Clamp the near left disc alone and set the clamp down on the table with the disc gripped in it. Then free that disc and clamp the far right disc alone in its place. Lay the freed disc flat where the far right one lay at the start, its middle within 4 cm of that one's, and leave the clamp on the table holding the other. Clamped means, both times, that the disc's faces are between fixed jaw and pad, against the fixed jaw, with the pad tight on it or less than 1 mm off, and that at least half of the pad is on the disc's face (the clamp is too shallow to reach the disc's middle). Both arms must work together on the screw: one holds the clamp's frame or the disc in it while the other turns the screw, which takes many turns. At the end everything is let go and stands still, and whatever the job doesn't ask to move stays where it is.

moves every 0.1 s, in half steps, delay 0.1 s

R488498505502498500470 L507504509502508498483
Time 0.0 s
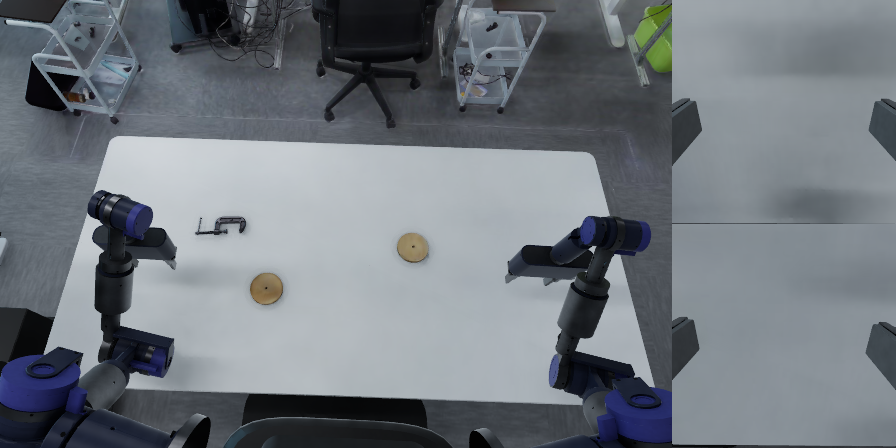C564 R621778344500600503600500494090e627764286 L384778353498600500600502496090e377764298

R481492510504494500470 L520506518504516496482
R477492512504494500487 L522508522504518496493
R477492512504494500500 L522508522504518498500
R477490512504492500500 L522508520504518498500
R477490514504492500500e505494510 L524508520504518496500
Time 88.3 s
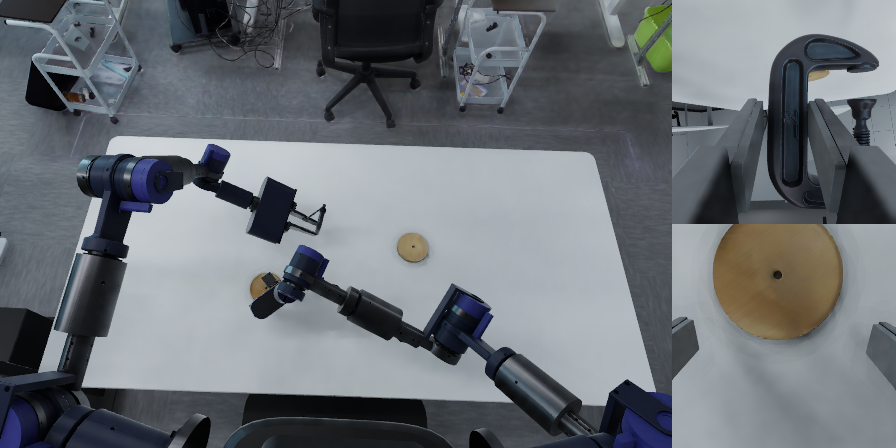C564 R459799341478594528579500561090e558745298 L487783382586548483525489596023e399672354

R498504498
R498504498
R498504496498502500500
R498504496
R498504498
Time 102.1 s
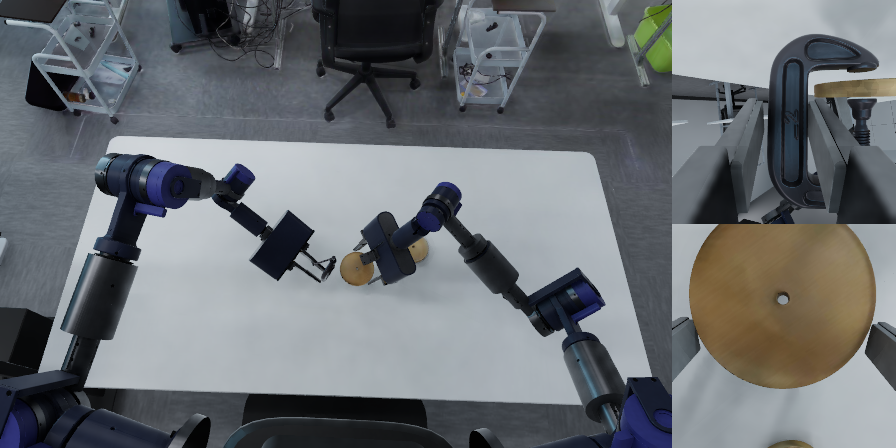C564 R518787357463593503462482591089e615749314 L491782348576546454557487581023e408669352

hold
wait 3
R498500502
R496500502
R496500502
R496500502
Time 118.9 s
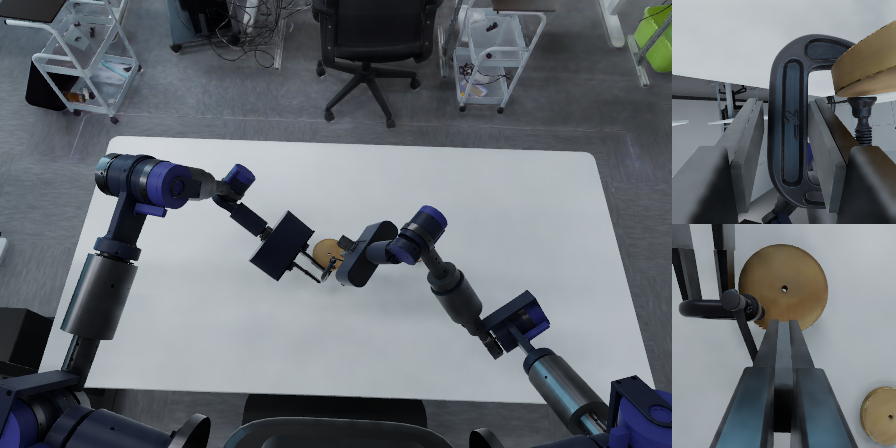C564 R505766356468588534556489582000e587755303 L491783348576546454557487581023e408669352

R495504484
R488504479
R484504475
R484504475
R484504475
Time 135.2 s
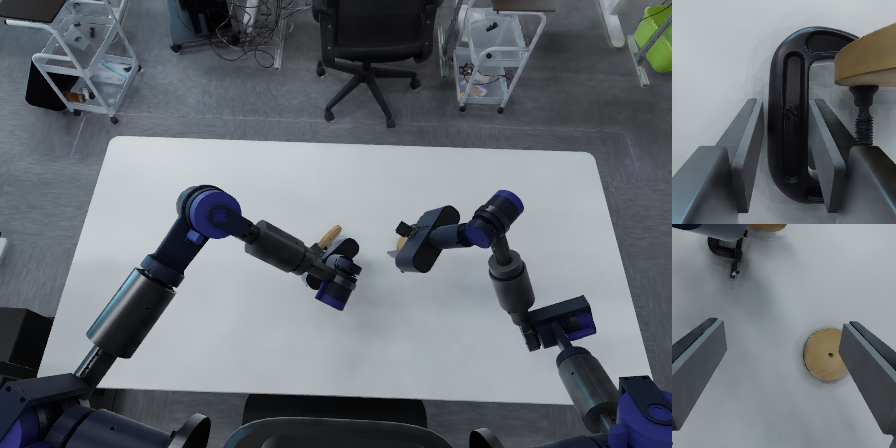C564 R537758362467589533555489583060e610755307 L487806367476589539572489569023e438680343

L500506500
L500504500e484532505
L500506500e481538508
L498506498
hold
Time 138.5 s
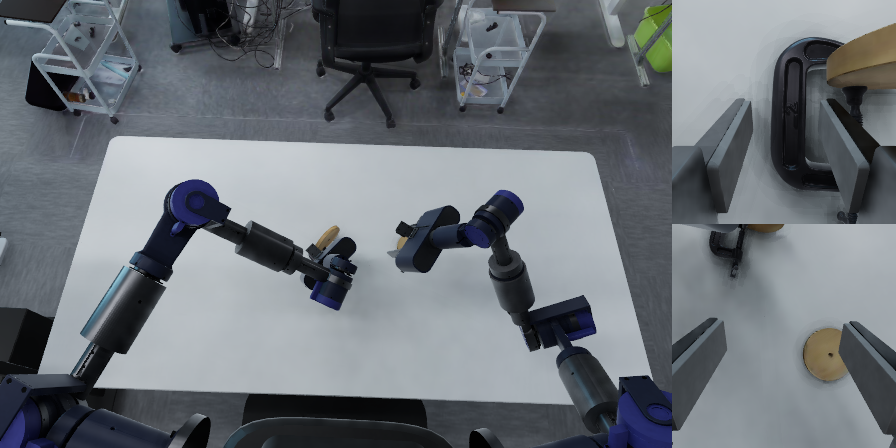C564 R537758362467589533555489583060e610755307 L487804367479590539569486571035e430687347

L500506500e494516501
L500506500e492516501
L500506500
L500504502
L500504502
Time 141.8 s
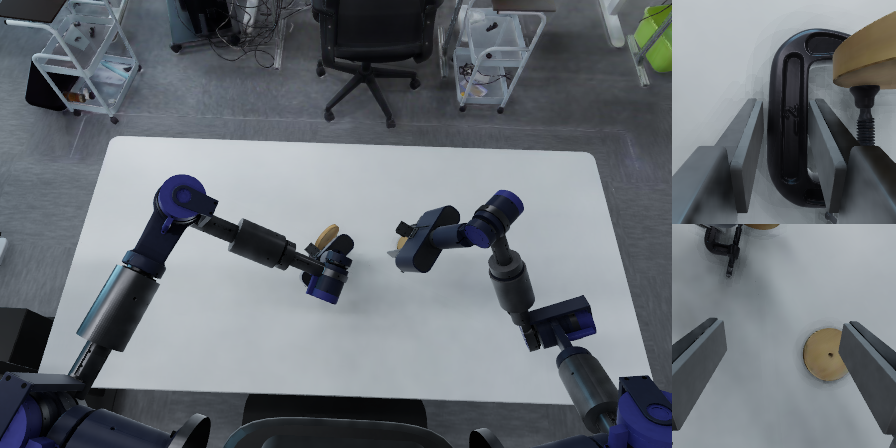C564 R537758362467589533555489583060e610755307 L487804367483593534568486572023e423690349

L507482491483500483490e463454515
L509476493480500480490
L509476491480500480490
L509480491482500481490e463460511
L507484493485500483490e474452506
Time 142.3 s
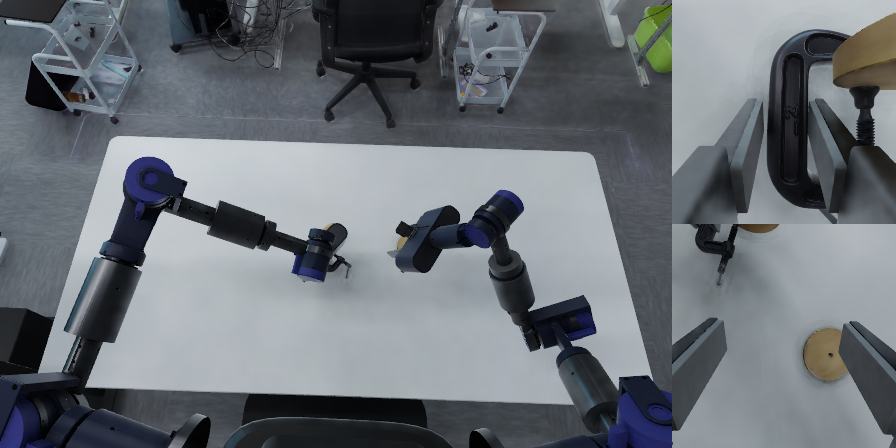C564 R537758362467589533555489583060e610755307 L490799363501599517566487574023e412682353

L506482495485502485490
L505486494485500485490
R490500495500500500490 L509482489482500479490e460474505
R479502490500500500490 L511478487478500476490e454468506
R477502490 L509476493480500478490
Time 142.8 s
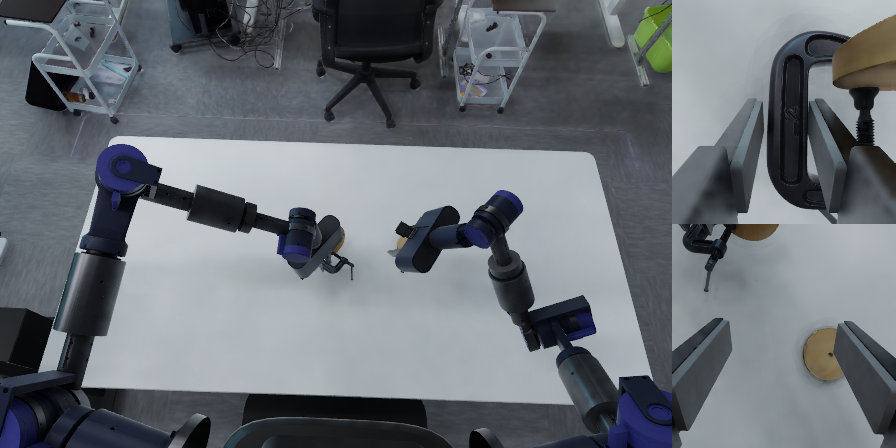C564 R536759361468589533555489583053e610755306 L492795361516599502566488574023e403676354

R481500492 L509484491480500480490
R483500491 L509486491482498479490e464494501
R481502492 L507486489482498479490e472486500
R481502492 L509482491484500481490
R483500493500500502500 L509484491482500481490
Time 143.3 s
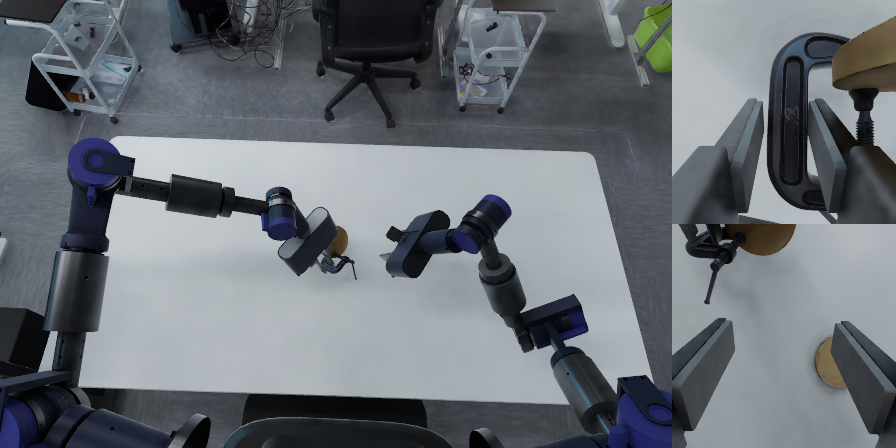C564 R531759359468589533555489583052e606755306 L495791358534593485564489576023e392675355

R483500493 L509486489482500479490
R483500491 L507488489482498479490e472510498
R483500491 L507488489482500479490e480504498
R481500492 L509486493484500479490
R483502493 L509488491484498479490
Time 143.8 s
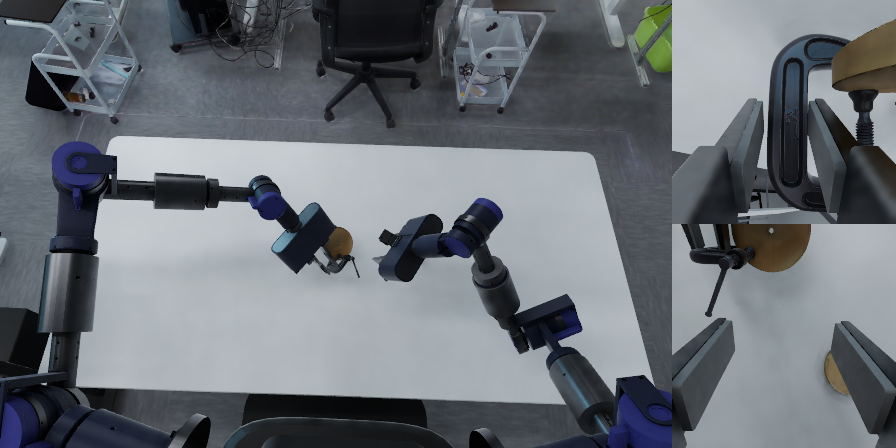C564 R527759357467588533555489583052e603755306 L497786355550582471563488577023e384681355

R483502493 L507490489482498481490e480528496
R490500495 L505494494489500489490e500498500
R490500495 L506494495491500489490
R490500495502500502500 L507494493491500485490
R490500495 L505498494489498487490e496514498
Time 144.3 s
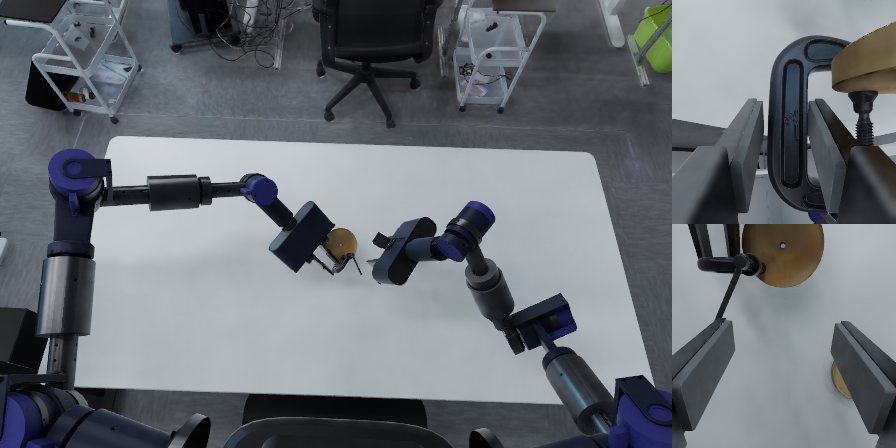C564 R524759356467588533555489583052e600756305 L499784354562570463561488579023e379688354

R490500497 L503496494491500489490e504502500
R490502497 L504494496491500489490
R492502497 L505496494491500489490
R492500497 L503498494493500491490e506504499
R494500497 L502498496495500492490e514486503
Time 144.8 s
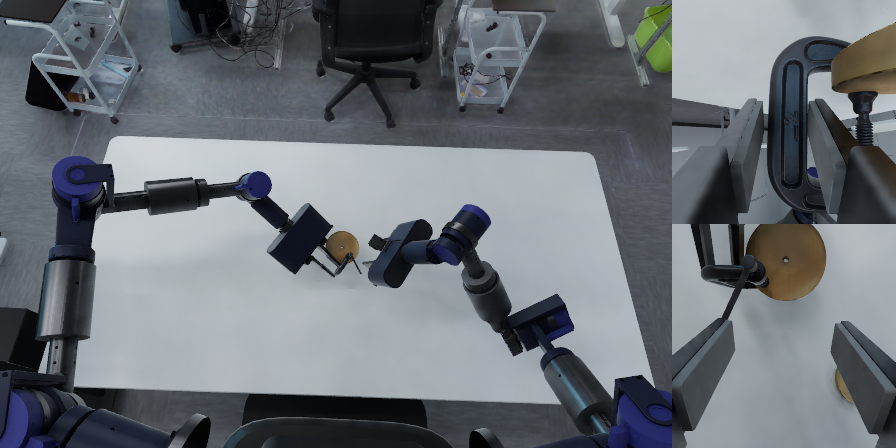C564 R521760354466588534555489583052e599756305 L500783352568559457560488579023e377693353

R494500497 L502498500
R494500497 L504498498496500496490
R494500497
R496500498 L502498500498500496490e512486503
R496500498 L500498498e516482505
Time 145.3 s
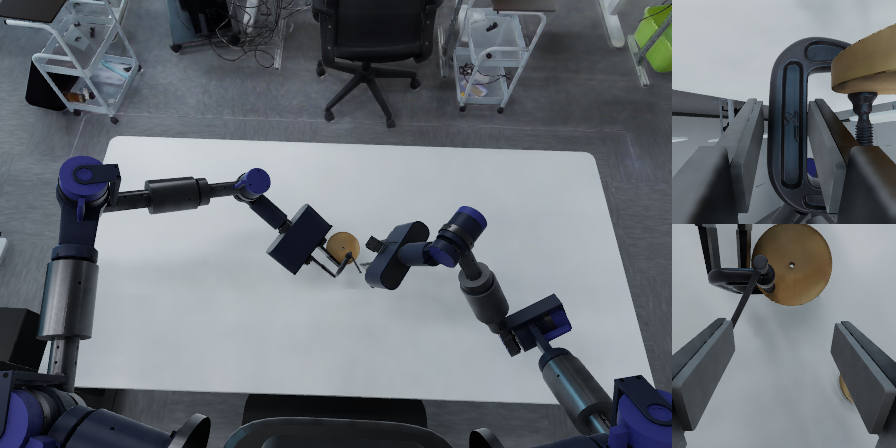C564 R520760354466588534555489583052e598756304 L501783351571555456559489580023e379692353

R496500498 L502498500498500498490
R496500498 L502498500
R496500498 L502498498498500496490
R494500499
R494500499 L502500496498500496490e514490503
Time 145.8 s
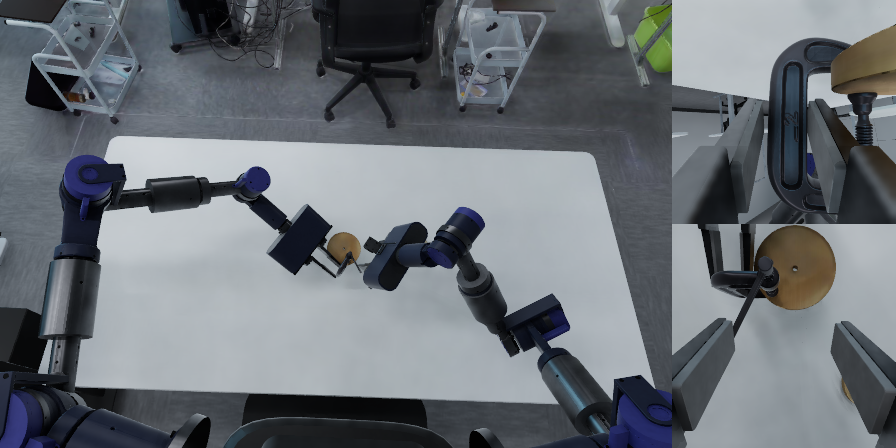C564 R519760353466588534555489583052e597756304 L501783351572553455559489580023e380691353

R496500498 L502498498498500496490e516488503
R496500498 L502496500496500496490
R496500498 L502498500
hold
hold
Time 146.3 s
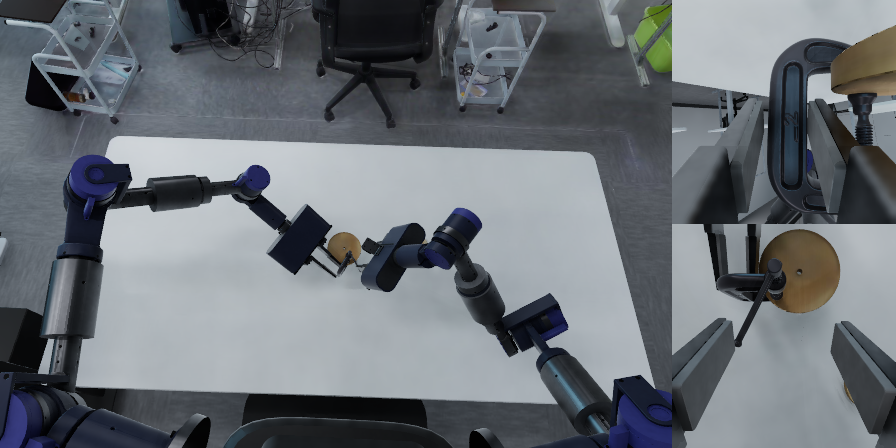C564 R518760353466588534555489583052e596756304 L501782351573551454558488580023e382691354

hold
hold
hold
hold
hold
R488498501500500502460
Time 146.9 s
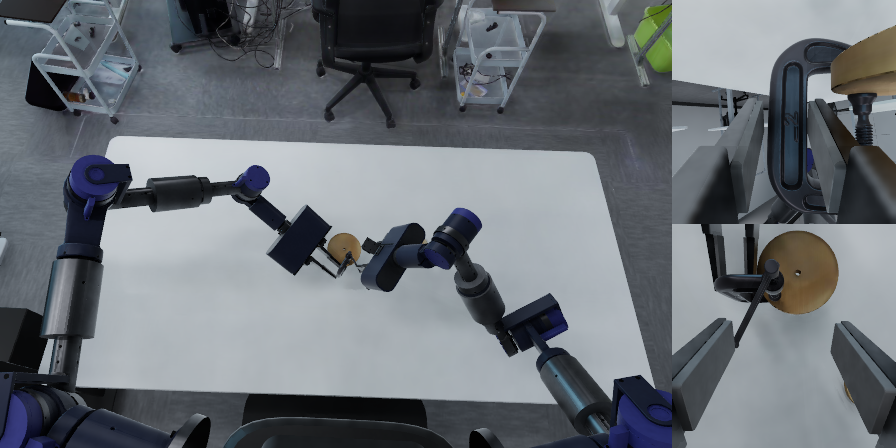C564 R517760353466588534555489583052e596756304 L501782351573550454558489580023e382691353

R476498500498500502460
R470498501498498500467
R470498501500498500484
R478498500
R478498500
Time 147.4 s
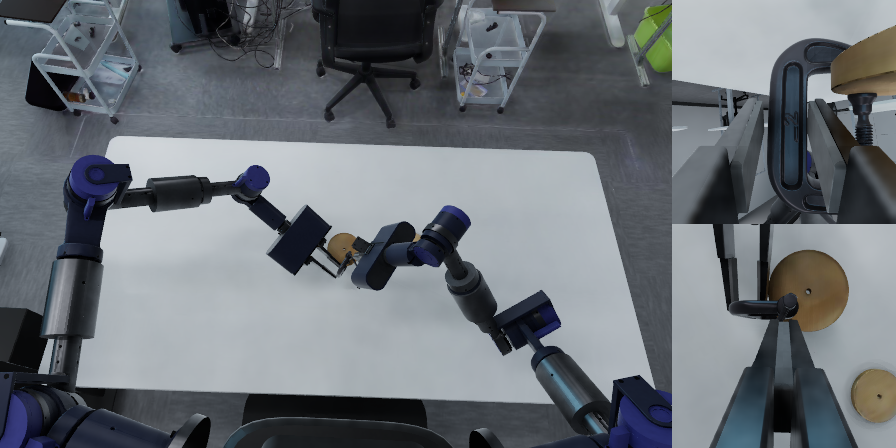C564 R511759353465588533554490583000e591754305 L501782351573550454558489580023e382691353

R474496500
R470496501
R470496501
R478498500
R482506502
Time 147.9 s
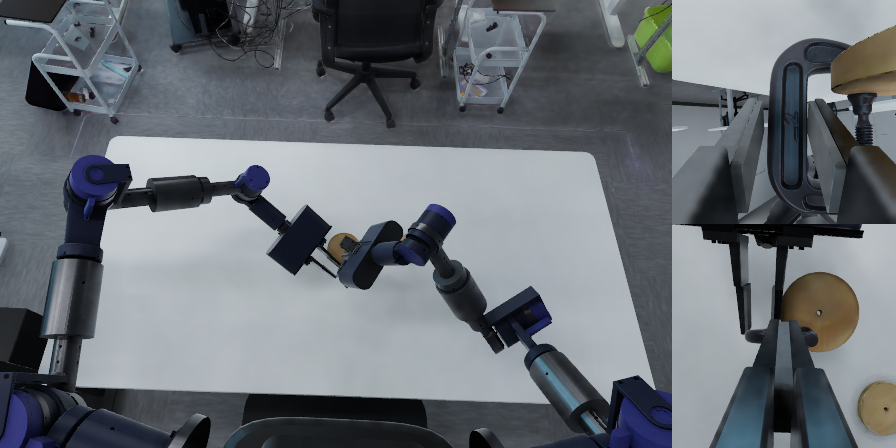C564 R505759353465588533554490583000e587753305 L501782351573550454558488580023e382691353

R482512504
R488520505
R496526504
R498530502
R498530502
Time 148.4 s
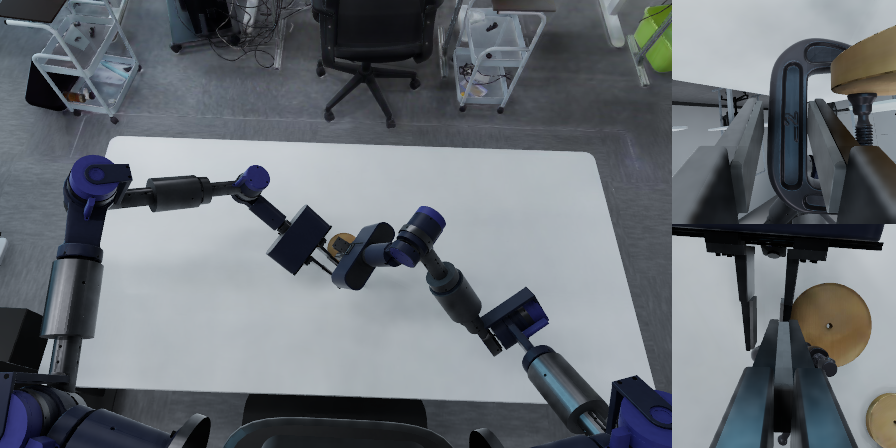C564 R501763354465587533554490583000e587754304 L501782351573550454558488580023e382691353

R510518495
R521508488
R525504486
R525506486
R525506486
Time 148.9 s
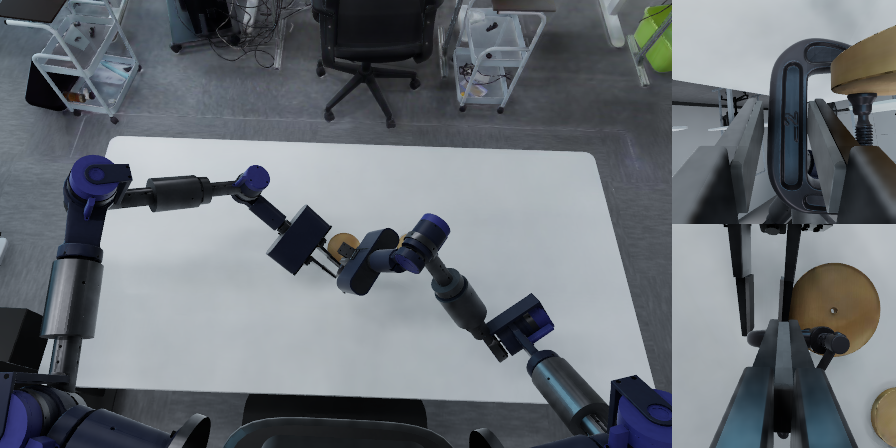C564 R505766352465587534554490583000e590757301 L501782351573550454558488580023e382691353

R517504488
R520502498
R526502504
R518502504
R513500511
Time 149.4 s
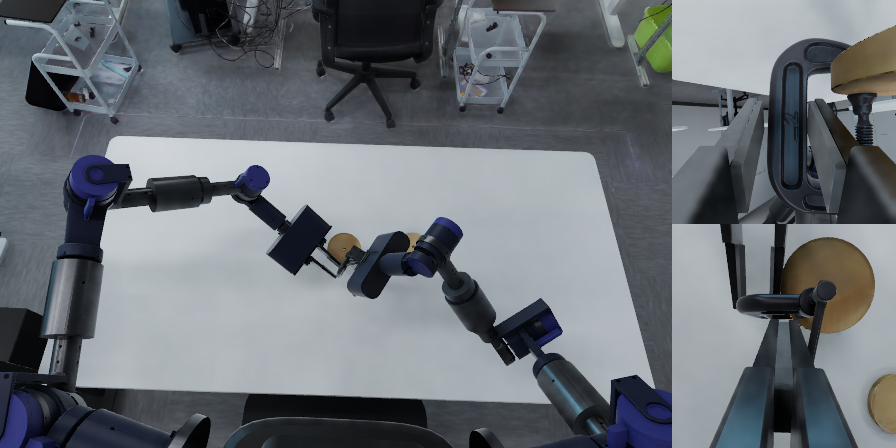C564 R510767351465587534555490583000e595758300 L501782351573550454558489580023e382691353

R514498519
R516496523
R516496525
R516498525
R506496526
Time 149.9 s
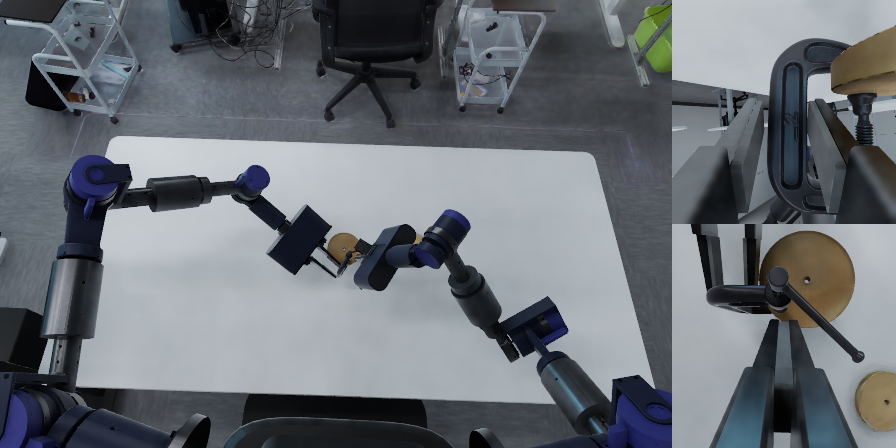C564 R514767356465588533554490583000e597757302 L501782351573550454558488580023e382691353

R498494528
R498496518
R489496513
R479496514
R475496514
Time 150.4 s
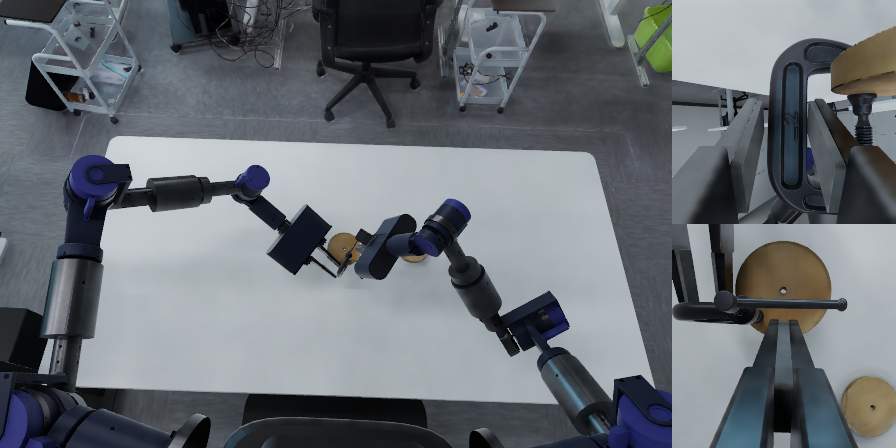C564 R514766361465588533555490583000e597756305 L501782351573550454558488580023e382691353

R475496514
R475494514
R475494514
R475494514
R481496512
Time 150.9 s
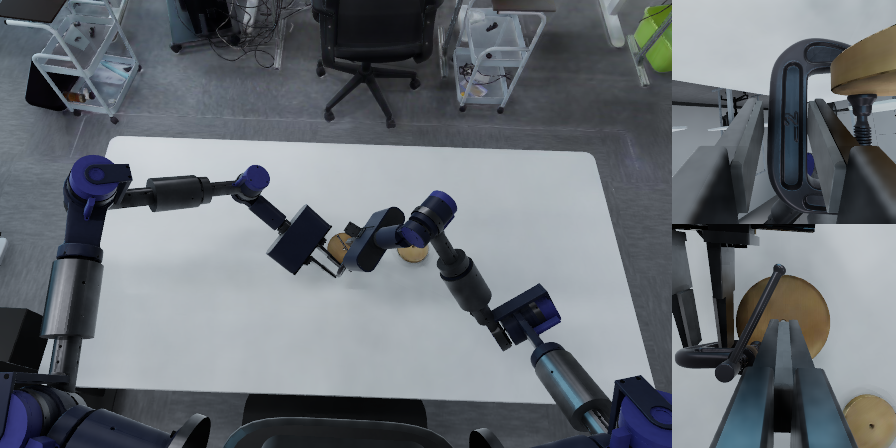C564 R507765365465588533555490583000e591753307 L501782351573550454558488580023e382691353

R478498504
R474498496
R482498496
R487500487
R486502479
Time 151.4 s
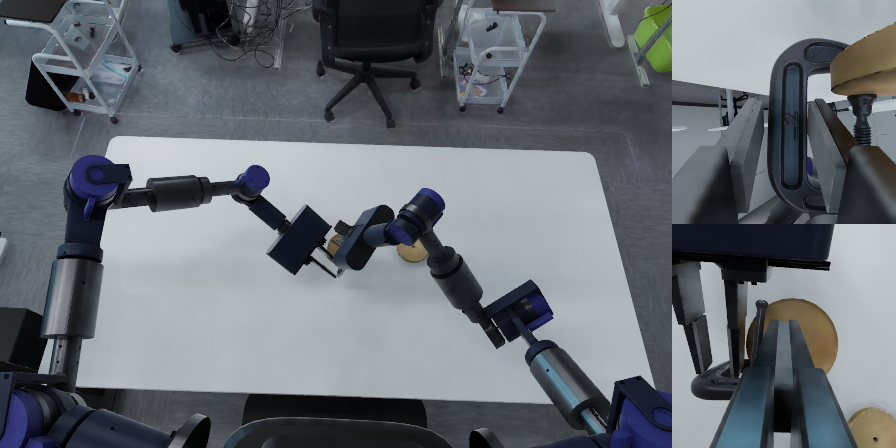C564 R502764365465588533554490583000e587751308 L501782351573550454558488580023e382691353

R484504475
R484504475e483508483
R486502475
R494502472
R502504472
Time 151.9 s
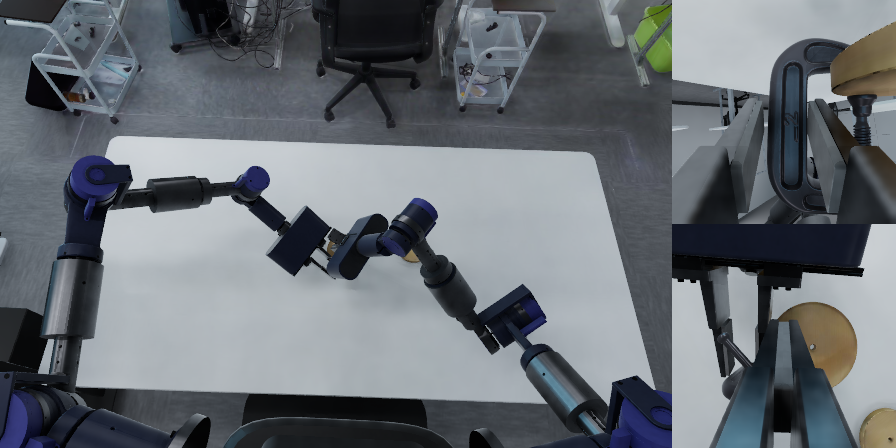C564 R498765359465587534555490583000e585753305 L501783350573550453559489580023e382691353

R504504482
R513504487
R521504486
R525506484
R525506486
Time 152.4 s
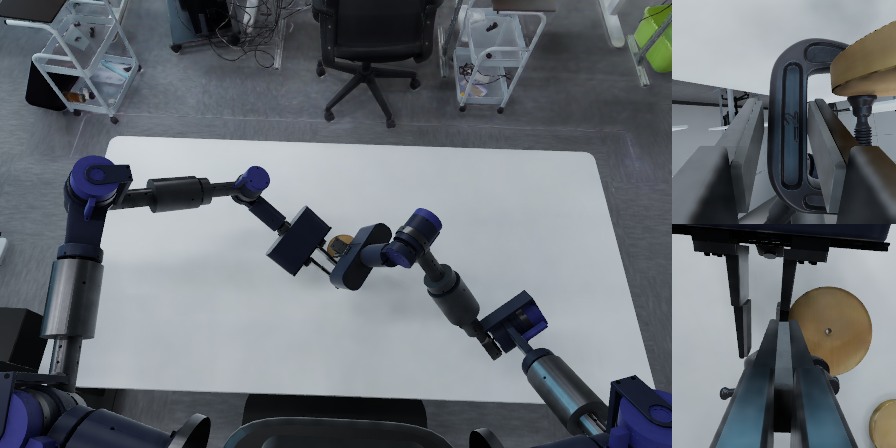C564 R501765354465587534554490584000e586755302 L501783350573550453559489580023e382691353

R525506486
R525506484
R525504484
R519504488
R522502498
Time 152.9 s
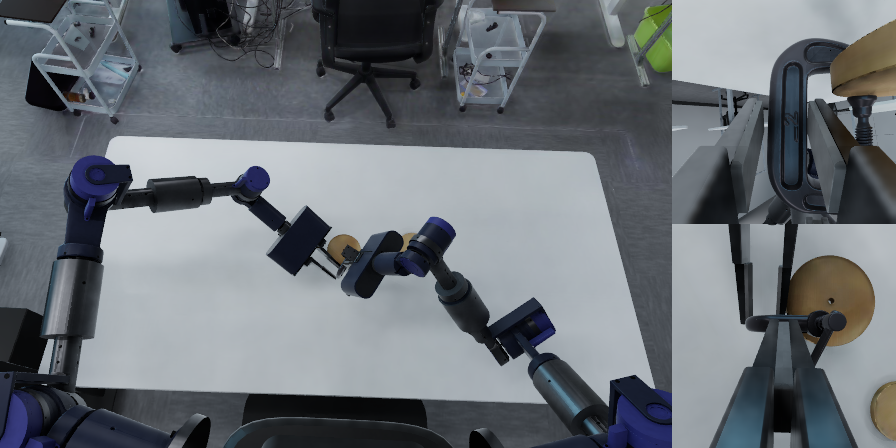C564 R507766351465587533554490584000e591758300 L501783350573550454558489580023e382691353

R526502504
R518502504
R513500511
R514498519
R516498523
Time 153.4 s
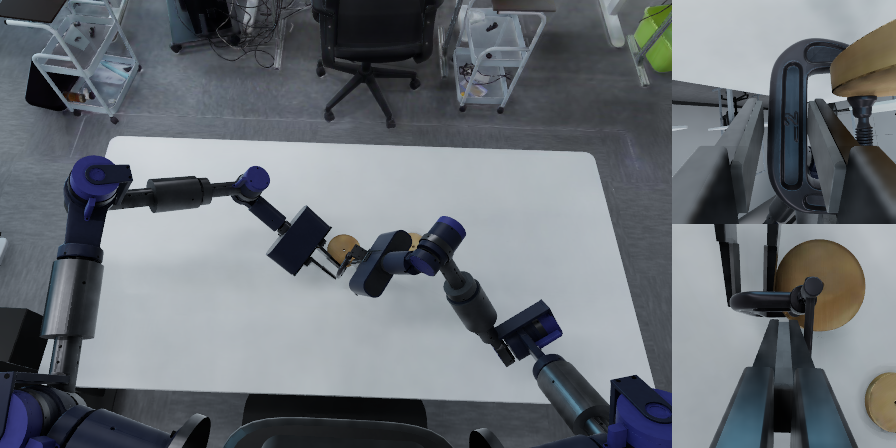C564 R511767352465587533554490584000e595759300 L501783351573550454558489581023e382691353

R518496525
R516496525
R509498515
R501498516
R496496524
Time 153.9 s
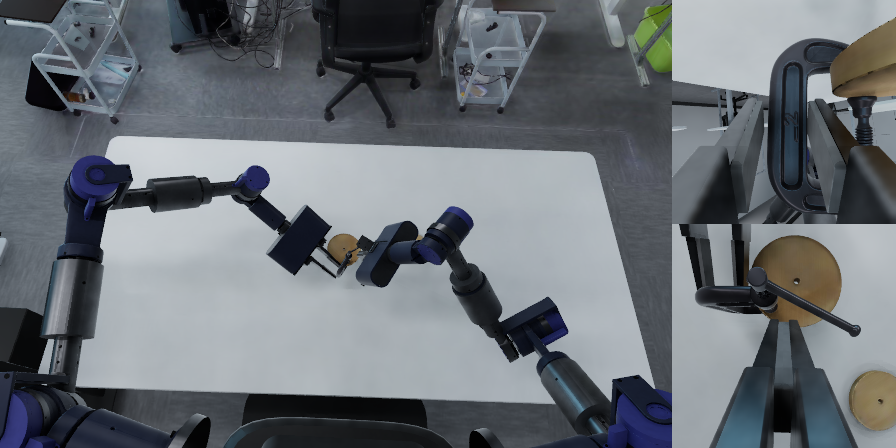C564 R515766357465588533554490583000e597758302 L501783351573550454558489581023e382691353

R496496518
R489496513
R479496514
R475496514
R475494514
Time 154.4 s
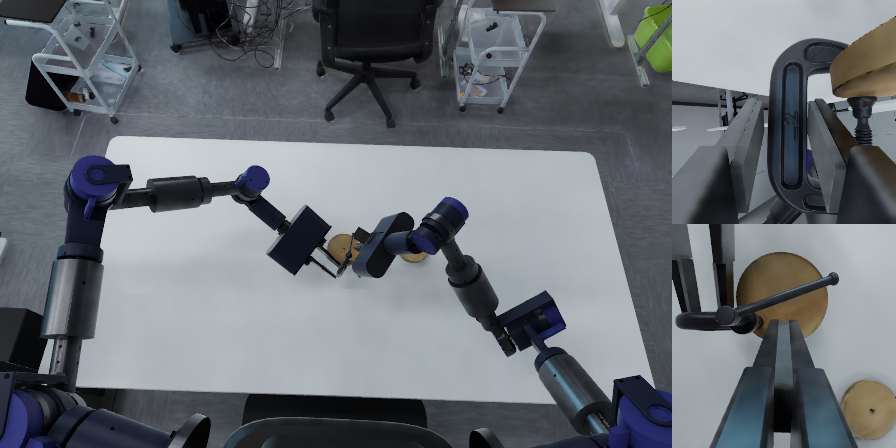C564 R512765362465588533555490583000e595755305 L501783351573550454558489581023e382691353

R475494514
R475494514
R475496514
R481496512
R480498502
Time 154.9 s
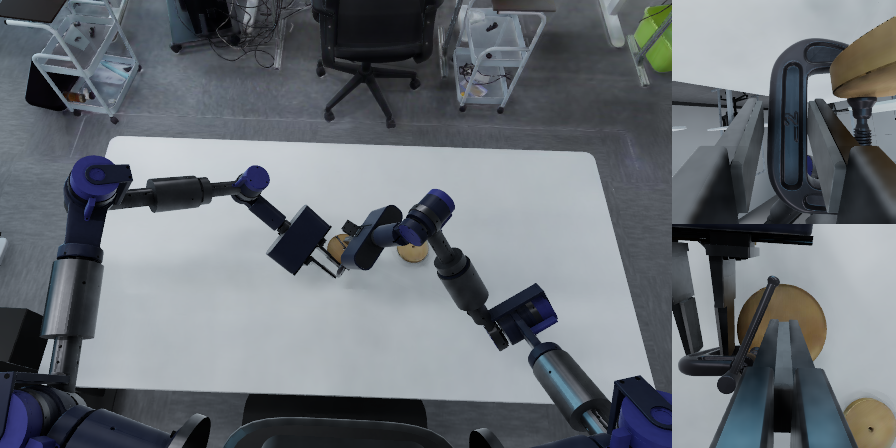C564 R506764366465588533555490583000e590753307 L501783351573550454558489581023e382691353

R476498496
R482498496
R487500489
R486502479
R484504475
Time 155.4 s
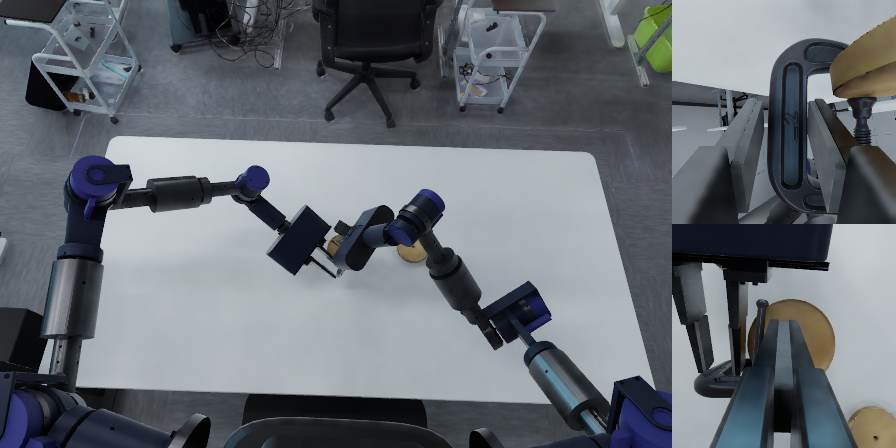C564 R502764365465588534555490583000e586752307 L501783351573550454558489580023e382691353

R484504475
R484502475
R491502485
R501502484
R506504475
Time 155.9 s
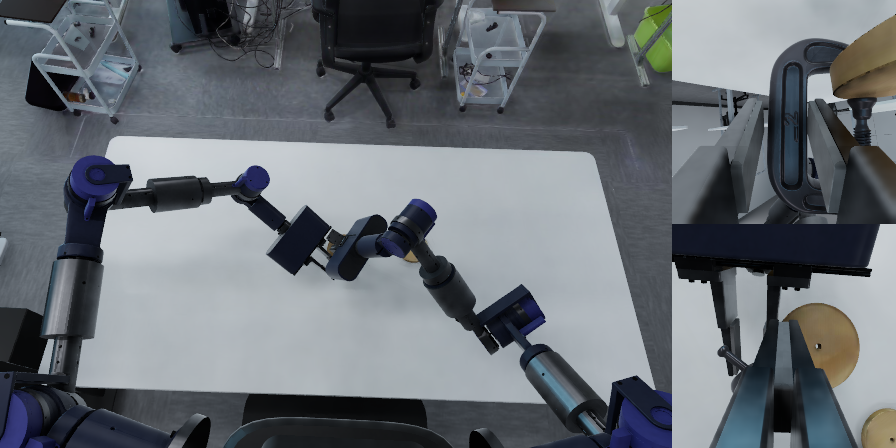C564 R498764359465587534554490583000e584753305 L501783351573550454558489580023e382691353

R504504482e497510484
R511504487e501510486
R519504486
R525506486
R527506486
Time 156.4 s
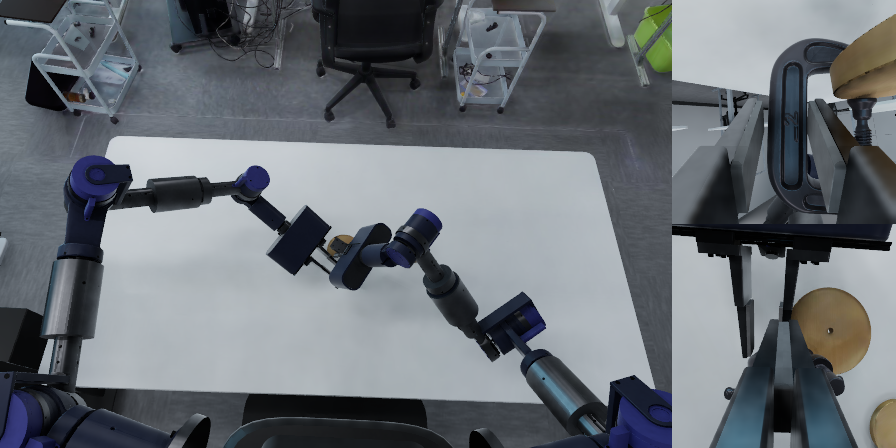C564 R501765354465587534555490583000e586756301 L501783351573550454558489580023e382691353

R527504484
R525504484
R525506486
R519504488
R522502496
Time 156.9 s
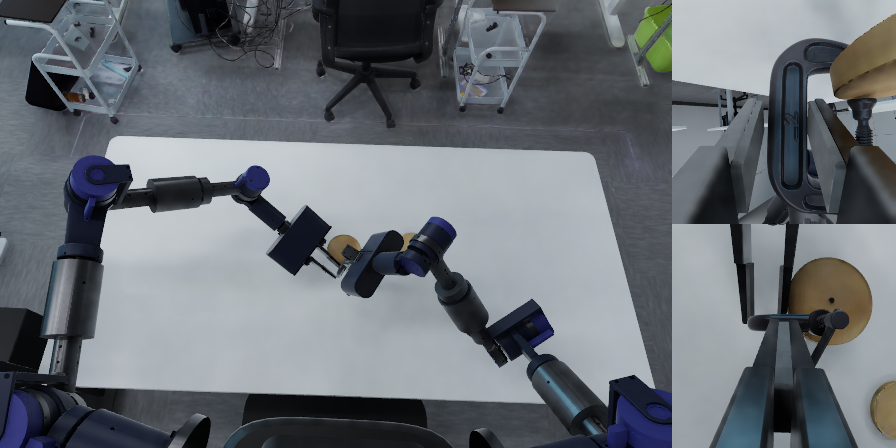C564 R507766351465587533554490583000e590758299 L501783351573550454558489581023e382691353

R526502504
R518502504
R513500511
R514498519
R516498525
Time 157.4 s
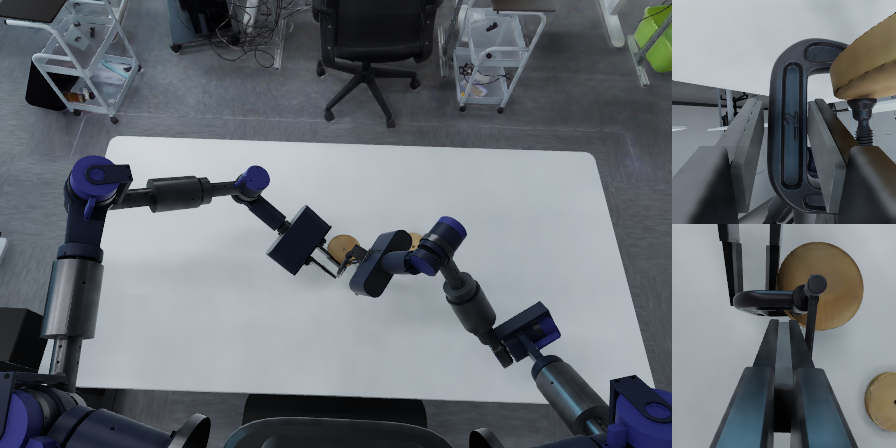C564 R512766352465588533554490584000e594759299 L501783351573550454558489581023e382691353

R516498525
R516496525
R509496515
R501496516
R496496522
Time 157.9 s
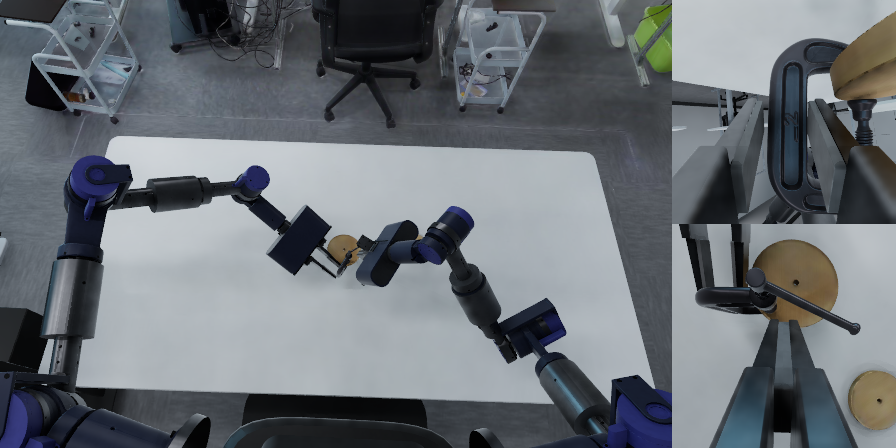C564 R515766357465588533554490583000e595758302 L501783351573550454558489581023e382691353

R495496516
R489496513
R481496514
R475496514
R473496514
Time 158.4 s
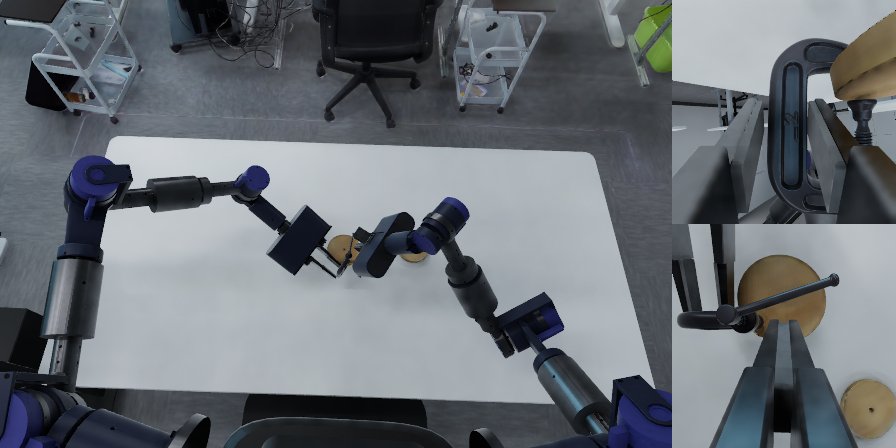C564 R512765362465588533555490583000e594756304 L501783351573550454558489581023e382691353

R475496514
R475494514
R477494514
R481496512
R482498504
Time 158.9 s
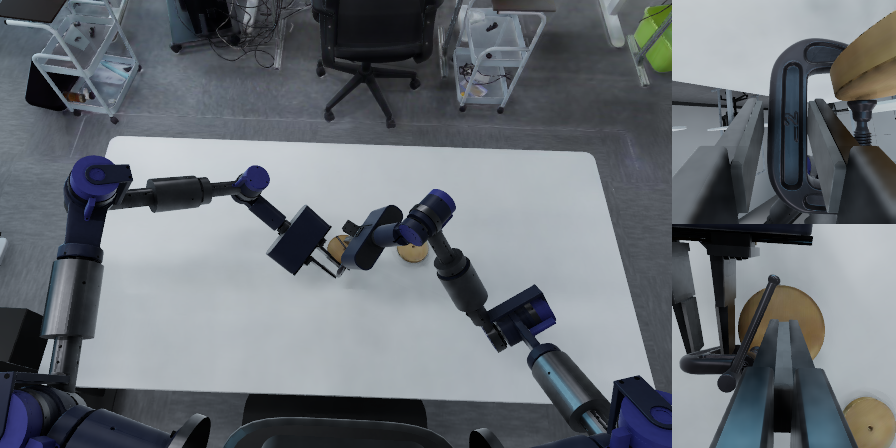C564 R506764366465588533555490583000e589753306 L501783351573550454558489581023e382691353

R480498498
R480498496
R488498497
R493500493
R493502491
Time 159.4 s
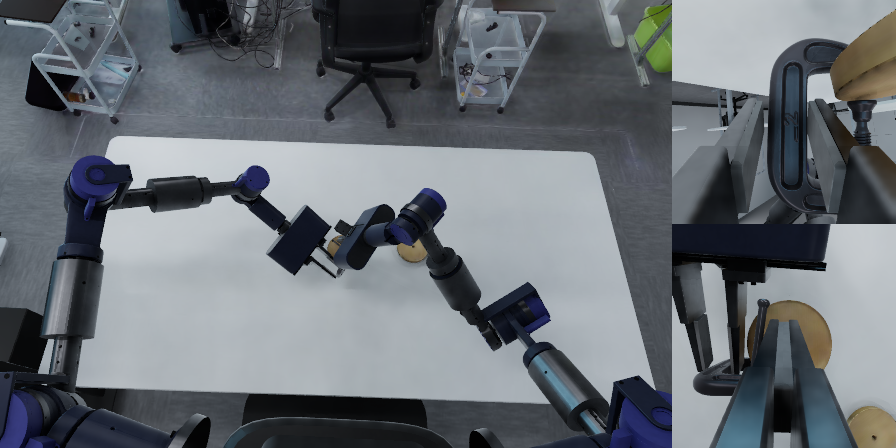C564 R502764365465588533554490583000e586752307 L501783351573550454558489581023e382691353

R493502489
R493502489
R495502490
R495500492
R495500492
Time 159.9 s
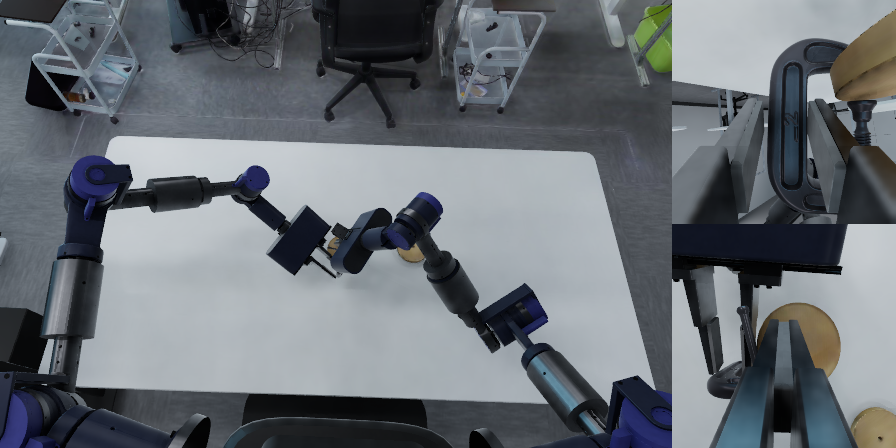C564 R500764363465587534554490583000e585752306 L501783351573550454558489580023e382691353

R495502492
R495502492
R497500494
R497500494
R497502494
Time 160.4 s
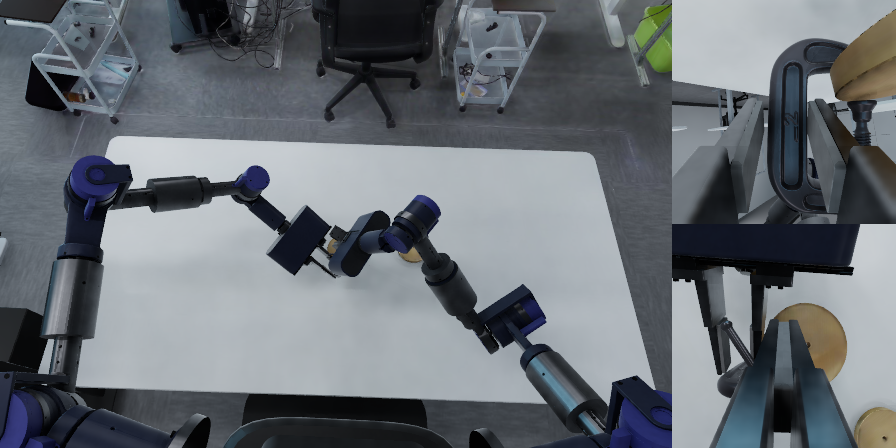C564 R499764362465587534555490583000e584752305 L501783351573550454558489580023e382691353

R497502494
R498500496
R498500496
R497500494
R497500494
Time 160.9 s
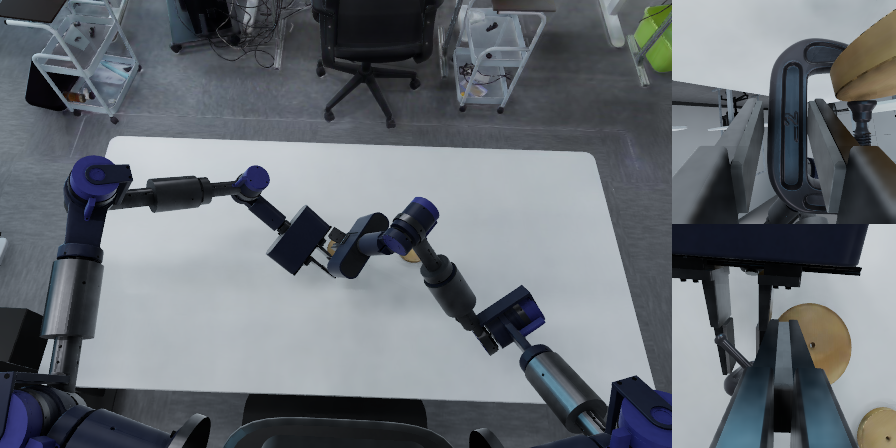C564 R499764361465587534555490583000e584753305 L501783351573550454558489580023e382691353

R498502496
R498502496
R497500494
R499500494
R502502496
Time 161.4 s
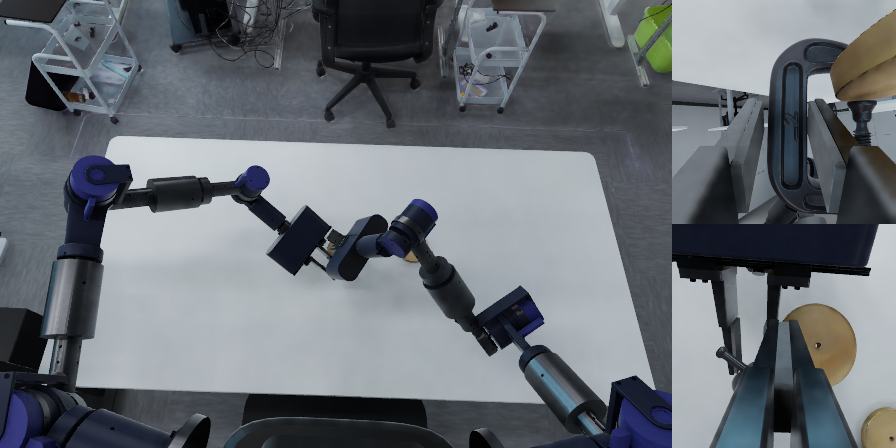C564 R498764359465587534554490583000e583753304 L501783351573550454558489580023e382691353

hold
hold
hold
hold
R502488500
R502476498
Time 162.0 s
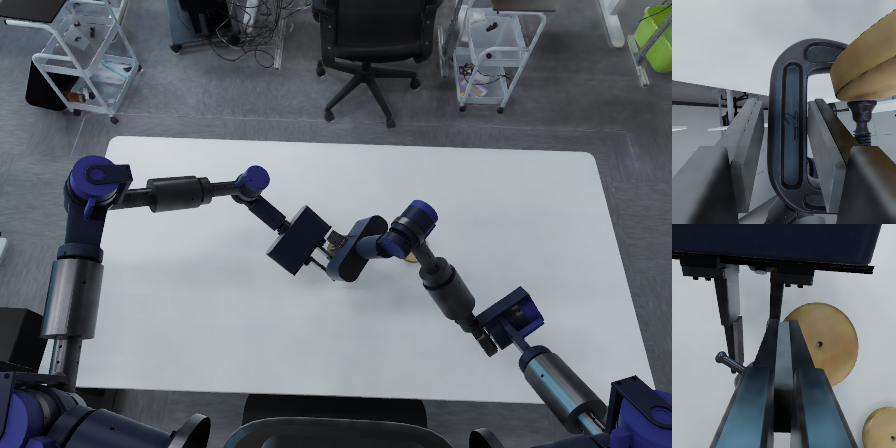C564 R499764359465588533554490583000e583753304 L501783351573550454558489580023e382691353

R500472498
R500474498498500502500
R500480498498500502540
R500482498500502500540
R504484502500496498540
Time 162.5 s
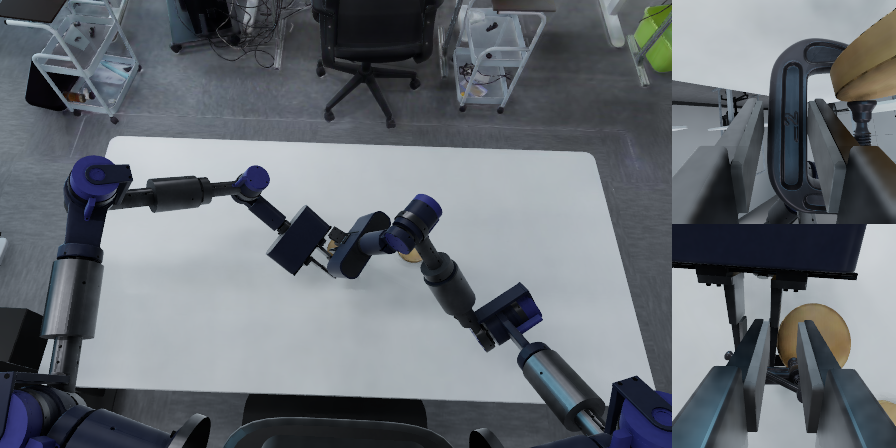C564 R499758358465588533555491583026e582751306 L501783351573550454558489580023e382691353

R508486503498490498540
R517494509496482500540
R523498512496476498520
R521500512496482498500
R519500512496480498500
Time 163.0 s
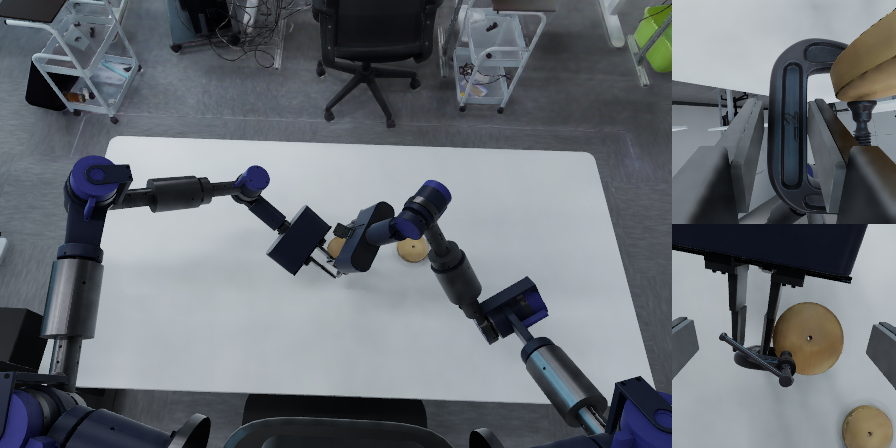C564 R501756359462589525542493590090e584748310 L501783351573550454558489580023e382691353

R523500514496476498500
R521498514496482498500
R519500512496480498500e505492510
R521500512496476498500e505490512
R519500510494480499500
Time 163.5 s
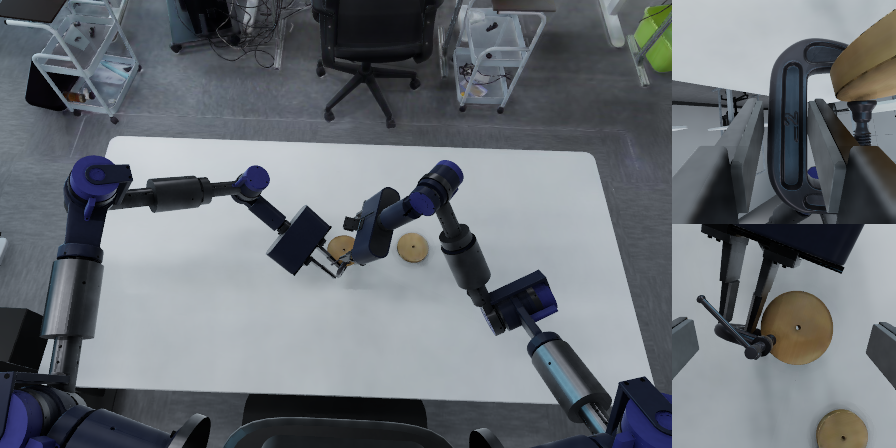C564 R507756362459590514523495597090e588745314 L501783351573550454558489580023e382691353

R521500512496480498500
R523500514496476498500
R519500512496480498500
R517500511496484498500
R517504511496482498500e495490506
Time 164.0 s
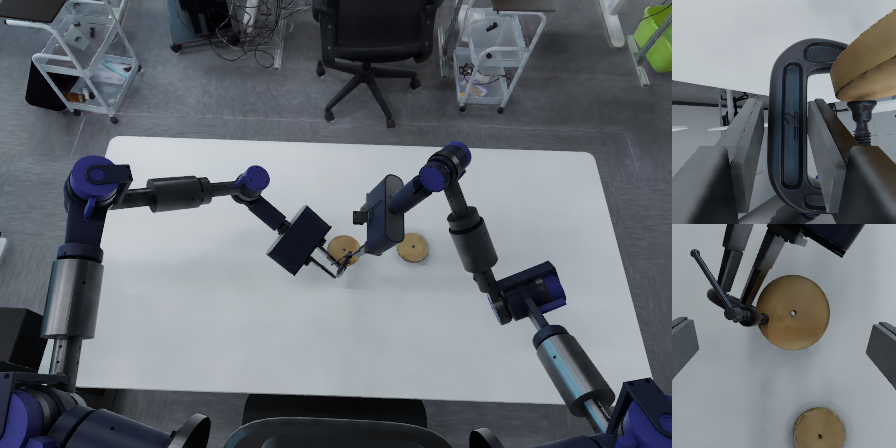C564 R512756365459591502504499600090e591741319 L501783351573550454558489580023e382691353

R517506511496480498500e493490507
R515506511496482498500
R511514511496482500500
R507522509496484500500
R505524510496486498500
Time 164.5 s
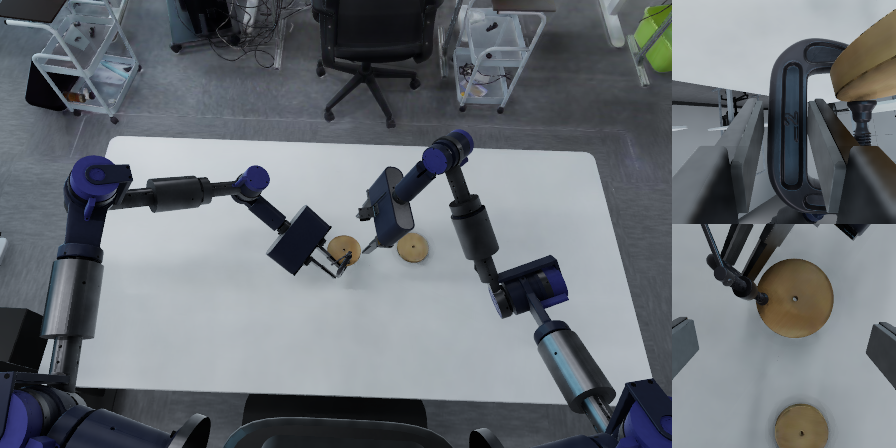C564 R516759368460591491486503599090e591738321 L501783351573550454558489580023e382691353

R501524508498488498500
R499526506498490498500e486502495
R497528506498490500500e483504493
R494526505498492500500
R496528504498492500500
